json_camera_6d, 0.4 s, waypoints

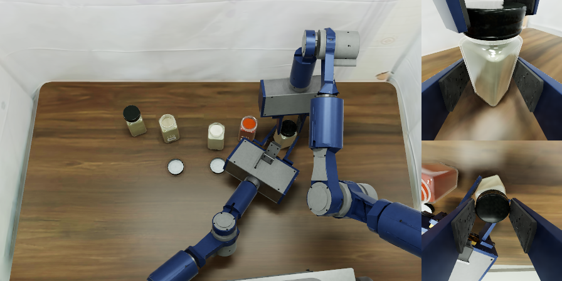R 185 -33 1170, 2 47 88, 100 -8 2, 41. L 183 -11 1224, 51 -61 60, 84 52 -18, 51. Camera 1205, 0 -32 -95
{"right": {"position": [0.185, -0.033, 1.170], "rotation": [-0.075, -0.878, 0.473, 0.997, -0.076, 0.018], "gripper": 0.041}, "left": {"position": [0.183, -0.011, 1.224], "rotation": [0.202, -0.596, -0.777, 0.837, 0.518, -0.179], "gripper": 0.051}}

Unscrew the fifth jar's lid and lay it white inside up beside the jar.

{"right": {"position": [0.186, -0.033, 1.169], "rotation": [-0.343, -0.822, 0.454, 0.937, -0.333, 0.104], "gripper": 0.000}, "left": {"position": [0.183, -0.011, 1.224], "rotation": [0.204, -0.596, -0.777, 0.837, 0.518, -0.177], "gripper": 0.011}}
